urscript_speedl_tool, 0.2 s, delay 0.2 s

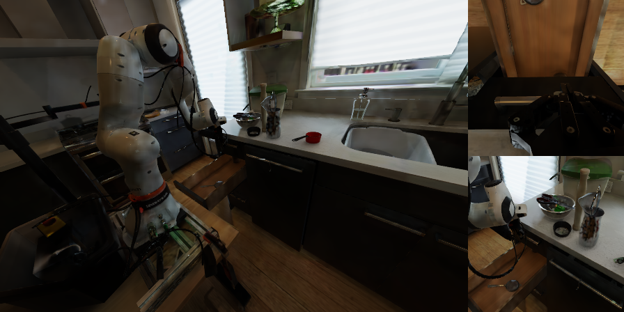R -141 463 962, 17 97 20, -74 -1 67, 0. Camera 384, -7 50 86, 99 13 0

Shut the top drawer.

speedl(in_tool([0.000, 0.000, 0.000, 0.00, 0.00, 0.00]), a=5)
rq_move(255)
